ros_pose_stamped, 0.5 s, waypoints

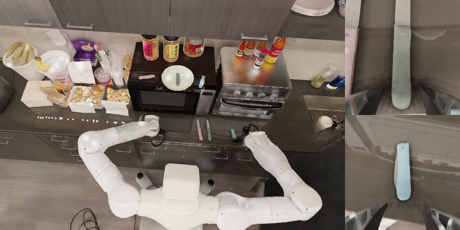R 445 -359 54, 41 7 -91, 18 -98 0, 37. L 451 168 12, 27 0 -96, 0 -100 0, 37. Camera -84 34 1216, 50 3 -87, 10 -100 2
right_pose: {position: {x: 0.4454, y: -0.3590, z: 0.0540}, orientation: {x: -0.973, y: -0.088, z: -0.213, w: 0.017}}
right_gripper: {position: 0.0372}
left_pose: {position: {x: 0.4507, y: 0.1677, z: 0.0119}, orientation: {x: 0.991, y: 0.000, z: 0.134, w: 0.001}}
left_gripper: {position: 0.0375}

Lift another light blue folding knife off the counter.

right_pose: {position: {x: 0.4607, y: -0.3540, z: 0.0116}, orientation: {x: -0.973, y: -0.090, z: -0.214, w: 0.017}}
right_gripper: {position: 0.0381}
left_pose: {position: {x: 0.4508, y: 0.1678, z: 0.0119}, orientation: {x: 0.991, y: 0.000, z: 0.134, w: 0.001}}
left_gripper: {position: 0.0378}
